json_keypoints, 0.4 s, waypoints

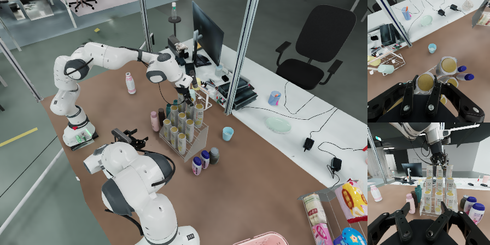R 238 41 289, 95 20 -22, 21 -98 0, 88. L 578 9 367, 35 -22 -91, -52 -85 1, 48. Camera -54 -692 1262, 42 51 -76, 78 -63 0
{"right": {"points": [124.1, 16.9, 316.0, 227.1, 94.2, 289.2, 249.8, -11.3, 289.4]}, "left": {"points": [535.7, 35.8, 476.5, 560.2, -20.0, 367.6, 595.6, 38.1, 367.1]}}

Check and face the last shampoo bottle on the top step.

{"right": {"points": [123.5, 17.0, 316.1, 226.6, 94.1, 289.5, 249.3, -11.0, 289.9]}, "left": {"points": [530.6, 38.2, 490.7, 550.0, -24.6, 381.9, 593.9, 47.2, 380.8]}}
